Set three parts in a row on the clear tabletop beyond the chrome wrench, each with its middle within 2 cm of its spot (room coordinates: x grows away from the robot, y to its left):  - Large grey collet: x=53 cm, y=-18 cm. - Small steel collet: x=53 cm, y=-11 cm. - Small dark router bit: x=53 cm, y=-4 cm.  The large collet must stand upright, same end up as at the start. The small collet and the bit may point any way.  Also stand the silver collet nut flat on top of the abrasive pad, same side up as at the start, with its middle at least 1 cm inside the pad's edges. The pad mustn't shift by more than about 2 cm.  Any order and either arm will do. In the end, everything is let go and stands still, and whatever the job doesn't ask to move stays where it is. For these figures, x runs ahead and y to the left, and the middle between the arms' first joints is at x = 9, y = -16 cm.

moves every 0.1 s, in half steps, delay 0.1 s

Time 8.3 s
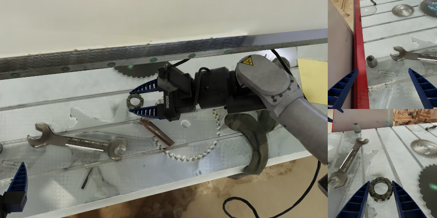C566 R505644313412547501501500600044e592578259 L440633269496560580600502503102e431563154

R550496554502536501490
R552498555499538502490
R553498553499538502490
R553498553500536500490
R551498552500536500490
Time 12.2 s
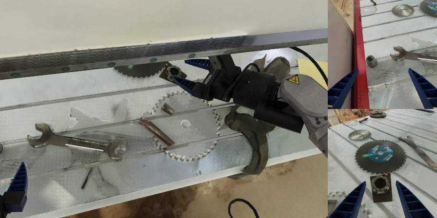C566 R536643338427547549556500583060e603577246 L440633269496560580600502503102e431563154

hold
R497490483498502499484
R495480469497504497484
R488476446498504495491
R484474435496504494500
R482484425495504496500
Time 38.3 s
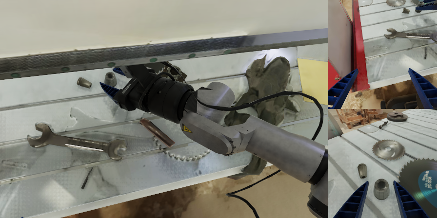C566 R488647330427547549556500583049e587582257 L445633244499560580600500501102e448543142

R522458490
R524454487
R517472492
R506492496
hold
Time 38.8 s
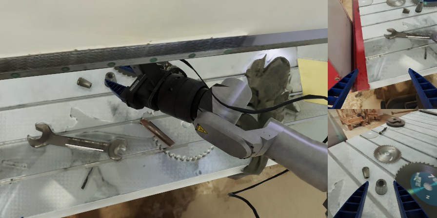C566 R492638327427547549556500583049e593581252 L445633244499560580600500501102e448543142

hold
hold
hold
L511504505501506498460
L520508509503510499460
L523508513503510499460
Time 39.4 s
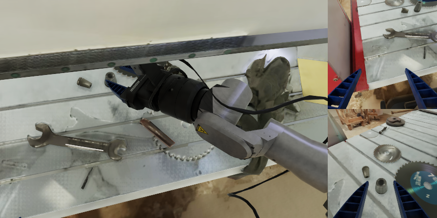C566 R492638327427547549556500583049e593581252 L446633245501560580600500498079e447544142

L525508514503510499460
L526510514504510500467
L526510514504510500483
L524510515503510499500
L518506513502508501500
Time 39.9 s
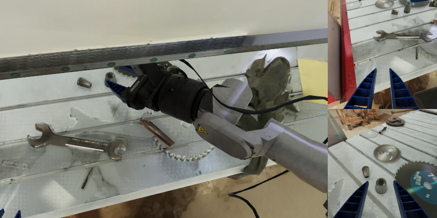C566 R492638327427547549556500583049e593581252 L452636248508557581600500490025e444549144

L517508510502508501500
L523510513503508499500
L526510514504510500500
L526508514504512500500
L517506510503508499500
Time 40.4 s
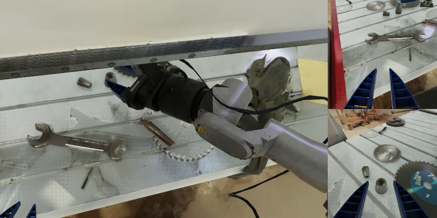C566 R492638327427547549556500583049e593581252 L457638251515555582598500483025e441553146

L517506510503508499500
L523510513503510499500
L526510514504512500500
L526508514504510500500
L519506511502508501500
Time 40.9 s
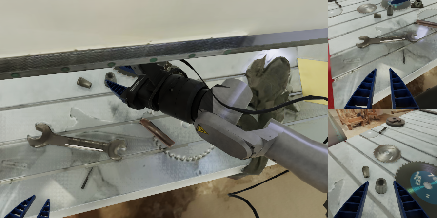C566 R492638327427547549556500583049e593581252 L462640253521553582597500476025e438558148

L519506511502508501500
L521510512503510499500
L525510514503510499500
L525510514504510500500
L517508510503508499500
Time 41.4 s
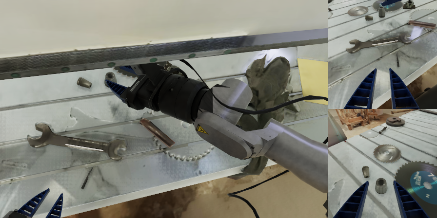C566 R492638327427547549556500583049e593581252 L468642256527551581595500468025e435562151

L517506510503508499500
L519506511503508499500
L519508511503508499500
L517506510503508499500
L516506509503506499500
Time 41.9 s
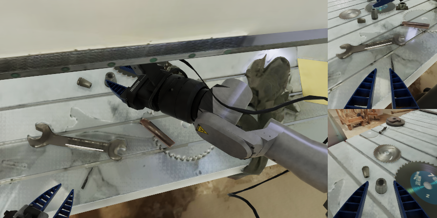C566 R492638327427547549556500583049e593581252 L473644259534549580592500461025e433567155

L515506507503506499500
L511504505
L510502507
L510502507500504500500
L510504507
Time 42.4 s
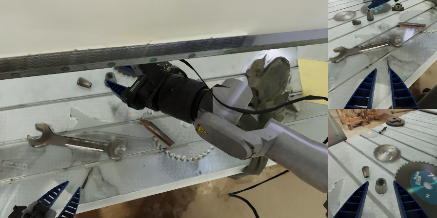C566 R492638327427547549556500583049e593581252 L476645261537548580591500458025e432569157

L506504505
L509504504
L508504506502502501500
L508504506
L508502506
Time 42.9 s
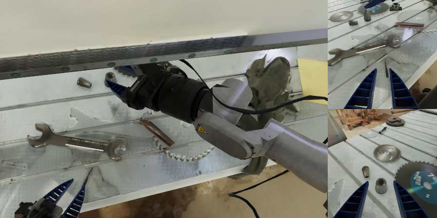C566 R492638327427547549556500583049e593581252 L478646262538548579590500457025e432571159

L509502504501502498500
L506504505
L508502506
L508502506500502500500
L509504504
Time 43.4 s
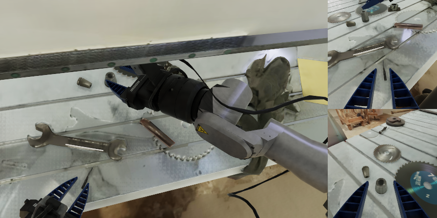C566 R492638327427547549556500583049e593581252 L480647263539547579590500456025e432572160

L505502503
hold
hold
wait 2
L501508507
L501516512
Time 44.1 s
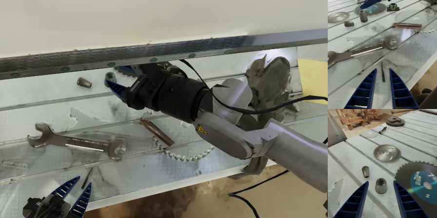C566 R492638327427547549556500583049e593581252 L481648264540547579589500455025e432573161

L502516510
L503514508
L504516506
L502512505
L501508503
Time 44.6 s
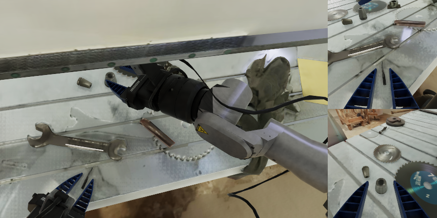C566 R492638327427547549556500583049e593581252 L481651266540547579589500455025e433576163

L499508502
L498506499500502500476
L496506498500500500476
L497506497500500500488
L497506497
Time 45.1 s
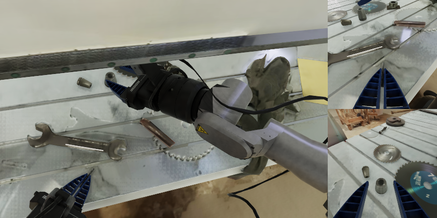C566 R492638327427547549556500583049e593581252 L482652267541546579589500454005e434577164

L497506497
L497506497
L497494497
L497484497
L500470496
L500462496
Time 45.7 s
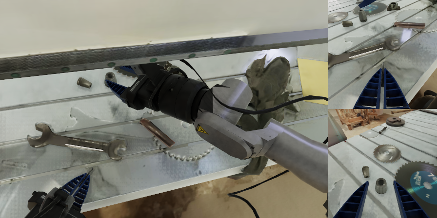C566 R492638327427547549556500583049e593581252 L481650267540546579589501454005e433576164

L500476496
L501494498
hold
hold
hold
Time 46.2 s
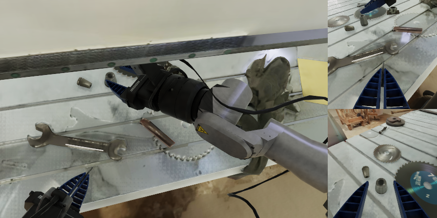C566 R492638327427547549556500583049e593581252 L482645266540546579589501454005e430574163

L494498508498498499496
L489494519498496499496
L490490526500496500496
L490492526500496500496
L488494525500496500496
L487496527502496501496
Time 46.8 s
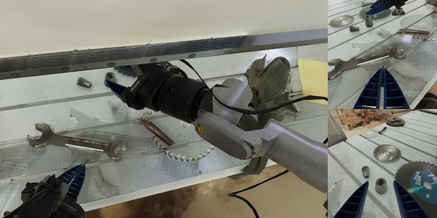C566 R492638327427547549556500583049e593581252 L479645271538547580590500457005e428575165

L489496528502496501496
L489496524
L489498524501496498496
L488498525500494500496
L487500527500494500496
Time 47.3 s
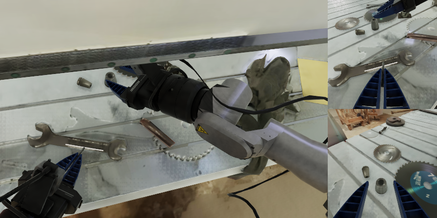C566 R492638327427547549556500583049e593581252 L477644277535547581592500460005e427578168

L489496528501496498496
L489498524500496500496
L487500523500496500496
L488500525500496500496
L487500529500494500496
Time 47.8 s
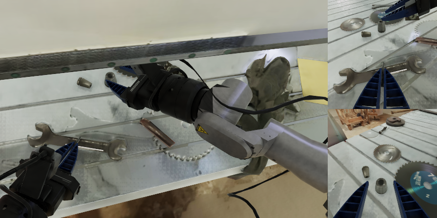C566 R492638327427547549556500583049e593581252 L473644284532547582593500464005e426580173

L487500529
L489500524500496500496
L487500523502496501496
L488500525500494500496
L487500529
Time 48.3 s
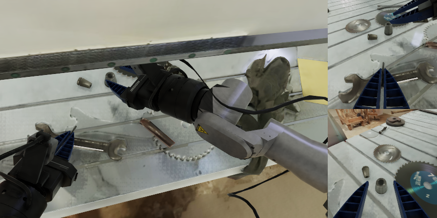C566 R492638327427547549556500583049e593581252 L470644290528547584595500468005e425583177

L489498528500496500496
L488500521
L489500524500494500496
L486500526500494500496
L487498527501494498496
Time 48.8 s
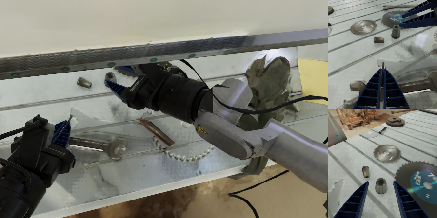C566 R492638327427547549556500583049e593581252 L468644296525547585596500472005e425585181

L487500529
L489500524500496500496
L489500524
L488500525500494500496
L487500529502494501496
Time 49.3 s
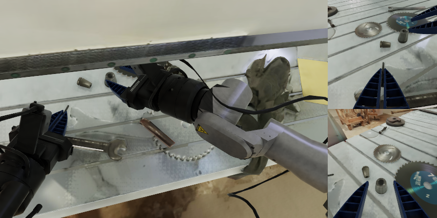C566 R492638327427547549556500583049e593581252 L465644302522547585597500475005e425587186

L487500527500494500496
L487498523
L489498524501496498496
L486502525
L487502527500496500496
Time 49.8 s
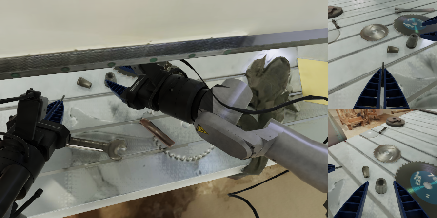C566 R492638327427547549556500583049e593581252 L462644309518547586598500479005e425589191

L488498530502494501496
L491500524
L491504520
L488506521500496500496
L490506522
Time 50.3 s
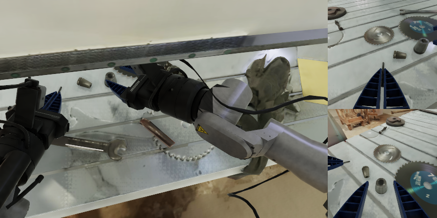C566 R492638327427547549556500583049e593581252 L459644314516547587598500482005e426590195

L492506518
L492504518
L492504516
L494502513500498500496
L494506508
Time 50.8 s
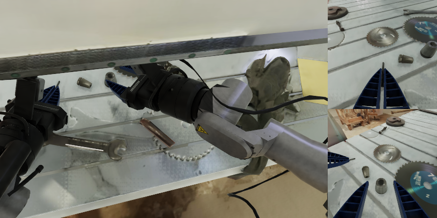C566 R492638327427547549556500583049e593581252 L457646319514547587599500484005e426591199

L497510507
L497510505
L499508506
L497508505
L497508505
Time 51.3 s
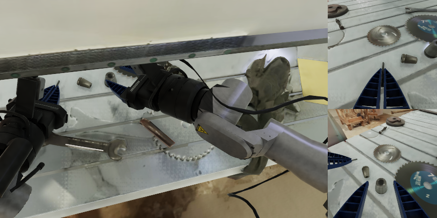C566 R492638327427547549556500583049e593581252 L456648320514547587599500484005e427592201

L498506504
L498506504
L497508505
L497508505
L497506505
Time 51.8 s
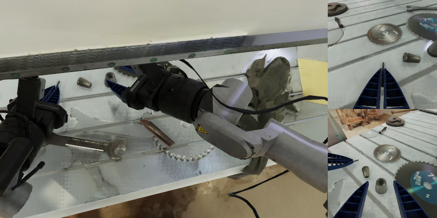C566 R492638327427547549556500583049e593581252 L456650321514547587599500484005e428592202

L497508505
L499508506
L500504504
hold
hold
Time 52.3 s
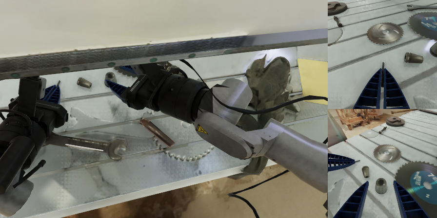C566 R492638327427547549556500583049e593581252 L456652322514547587599500484005e429593203

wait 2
L498500499500500500516
L498500499500500500516
L500500500500500500512
L500500500
L500486496
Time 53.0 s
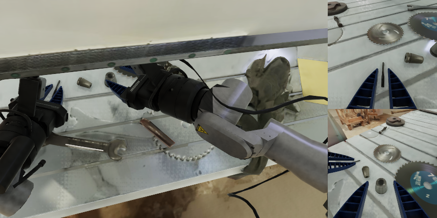C566 R492638327427547549556500583049e593581252 L456652322514547587599500484019e428592202

L499474493
L497464483
L497460474
L496456465
L496452461
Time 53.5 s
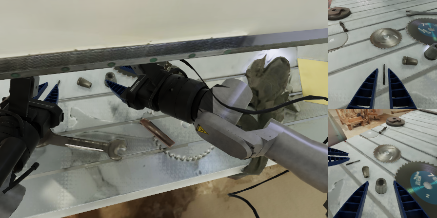C566 R492638327427547549556500583049e593581252 L455645320513547587599500485019e425591199

L499472473
L501492489
hold
hold
hold
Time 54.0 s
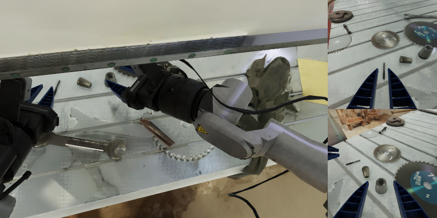C566 R492638327427547549556500583049e593581252 L454638315514547587599500484019e421588195

hold
hold
hold
hold
hold
